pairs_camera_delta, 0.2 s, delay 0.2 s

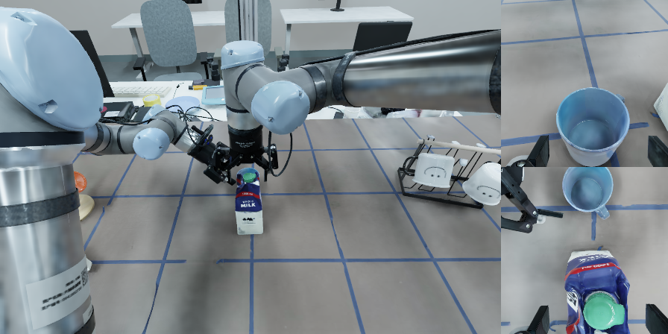R -7 33 643, 2 74 67, 100 -2 -2, 88. L -43 23 823, 77 55 34, -15 66 -73, 88. Camera 640, -2 -74 -67

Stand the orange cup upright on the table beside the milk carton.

R: position x=-3 y=-62 z=-56 grip=-1 | L: position x=-123 y=-27 z=-63 rotation rx=+5.6 ry=-19.2 rz=+12.9 grip=+1
